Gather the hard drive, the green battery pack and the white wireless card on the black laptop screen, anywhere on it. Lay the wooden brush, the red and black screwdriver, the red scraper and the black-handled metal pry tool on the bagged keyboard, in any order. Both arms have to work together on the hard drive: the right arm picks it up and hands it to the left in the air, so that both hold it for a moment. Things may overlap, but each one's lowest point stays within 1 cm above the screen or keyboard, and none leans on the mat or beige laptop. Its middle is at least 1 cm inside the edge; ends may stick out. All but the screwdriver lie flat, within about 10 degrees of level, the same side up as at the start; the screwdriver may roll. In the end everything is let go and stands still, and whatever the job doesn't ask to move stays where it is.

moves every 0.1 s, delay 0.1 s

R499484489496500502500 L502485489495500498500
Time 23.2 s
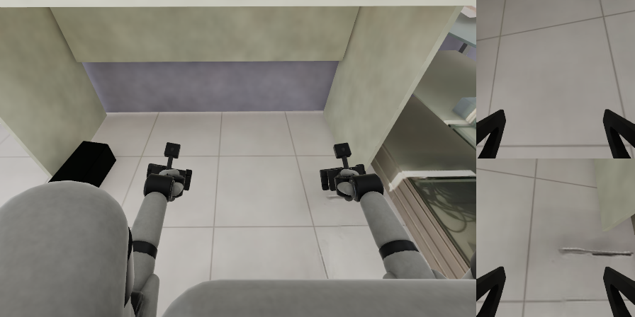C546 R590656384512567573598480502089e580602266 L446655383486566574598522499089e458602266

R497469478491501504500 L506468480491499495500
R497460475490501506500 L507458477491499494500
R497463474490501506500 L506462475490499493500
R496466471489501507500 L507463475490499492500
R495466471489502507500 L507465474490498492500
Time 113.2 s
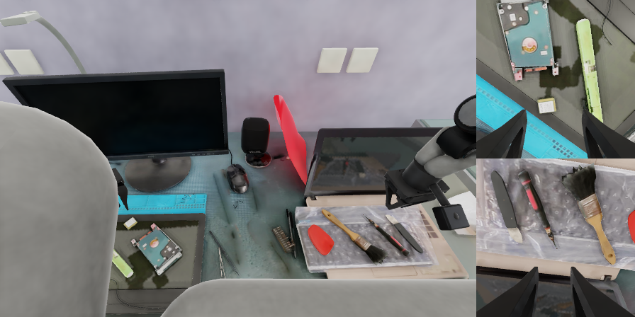C545 R594619326499600501401499483029e616521265 L428626324518596480424500435050e414531265

hold
hold
hold
hold
hold
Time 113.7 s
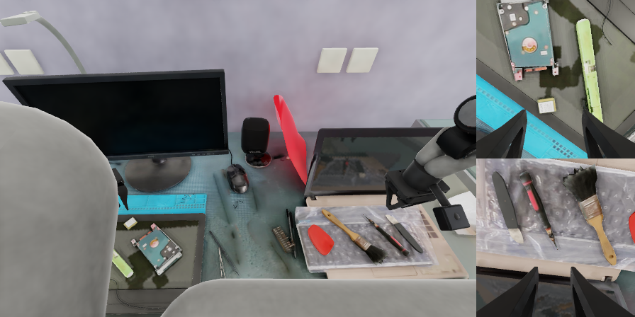C545 R594619326500600501401500483029e616521265 L428626324518596480424500435050e414531265

hold
hold
hold
hold
hold
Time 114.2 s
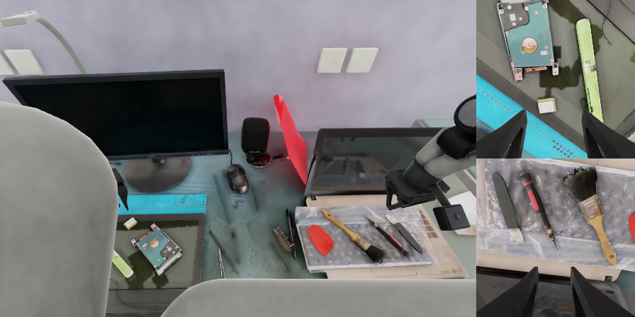C545 R595619326500600501401500483029e616521265 L428626324518596480424500435050e414531265

done
